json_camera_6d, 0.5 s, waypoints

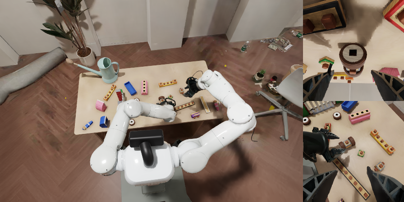R 244 -65 1225, -44 24 86, 38 -82 43, 51. L 93 10 1388, -9 -28 96, -99 15 -5, 65. Camera 1304, -2 -46 -89
{"right": {"position": [0.244, -0.065, 1.225], "rotation": [-0.813, -0.514, -0.274, 0.377, -0.823, 0.425], "gripper": 0.051}, "left": {"position": [0.093, 0.010, 1.388], "rotation": [0.132, 0.949, 0.287, -0.987, 0.152, -0.049], "gripper": 0.065}}

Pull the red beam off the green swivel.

{"right": {"position": [0.235, -0.062, 1.229], "rotation": [-0.813, -0.514, -0.274, 0.378, -0.823, 0.423], "gripper": 0.051}, "left": {"position": [0.062, -0.004, 1.338], "rotation": [0.146, 0.930, 0.337, -0.986, 0.163, -0.024], "gripper": 0.066}}
